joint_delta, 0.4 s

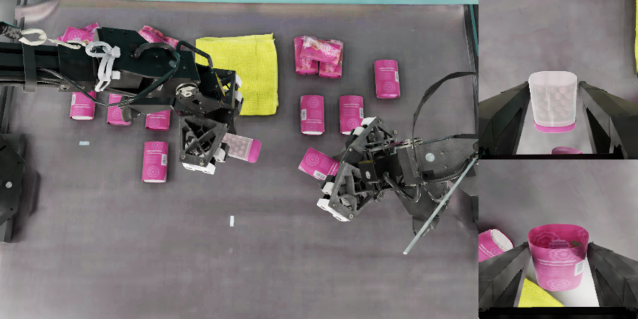R joints 2 -2 44 -22 33 -132, 28 -138 69, 19 30 -94, -87 48 -3, 41. L joints 12 15 12 -9 51 -148, 70 32 72, -7 -23 -97, 97 -25 -1, 34. Camera -169 6 806, 28 1 -96, 2 -100 0

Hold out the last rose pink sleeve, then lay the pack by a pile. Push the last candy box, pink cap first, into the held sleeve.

R418532452663452139489 L496527455504514481489
